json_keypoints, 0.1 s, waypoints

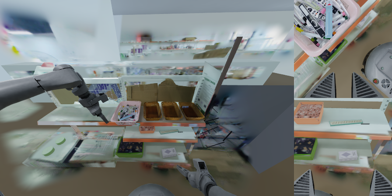R 299 -245 -35, 64 0 -77, 1 -100 0, 119. L 511 330 208, 14 -16 -98, -75 -66 0, 33. Base. Camera 54 24 676, 85 -1 -52, -2 -100 -1
{"right": {"points": [222.7, -245.5, 57.3, 298.9, -175.9, -35.2, 299.9, -314.5, -34.7]}, "left": {"points": [493.9, 349.3, 325.4, 491.0, 313.1, 208.0, 530.7, 347.9, 208.1]}, "base": [0.0, 0.0, 0.000]}

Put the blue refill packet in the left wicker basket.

{"right": {"points": [222.7, -245.0, 57.2, 299.0, -176.0, -35.7, 299.7, -314.6, -34.7]}, "left": {"points": [494.3, 349.4, 325.9, 491.1, 312.9, 208.5, 531.7, 348.6, 208.7]}, "base": [17.4, -9.7, 0.005]}
